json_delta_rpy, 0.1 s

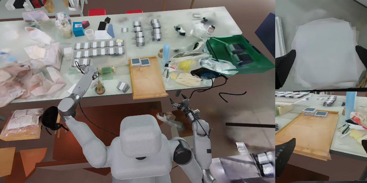R 421 -317 183, 92 29 -25, 30 -95 1, 100. L 732 419 56, 36 34 -87, 67 -74 -1, 89. Camera -122 16 1236, 50 -3 -86, -8 -100 -1

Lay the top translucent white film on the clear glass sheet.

{"left": {"position": {"x": -0.1, "y": 0.2, "z": -1.0}, "grip": 0.82}}
